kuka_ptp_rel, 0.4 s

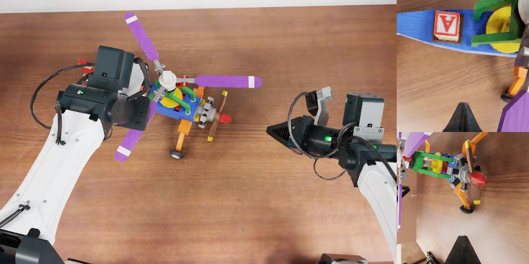R joints -5 75 42 -23 -52 26, 301 -140 173, 42 76 -49, 0 -54 -84, 0. L joints -15 90 73 -50 -1 0, 356 156 173, 38 -9 -92, -25 -97 -1, 0. Camera 24 20 904, 36 0 -93, -3 -100 -1

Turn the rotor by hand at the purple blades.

L: PTP_REL {A1 -3.14, A2 -1.45, A3 0.89, A4 -2.21, A5 -0.09, A6 -0.24}
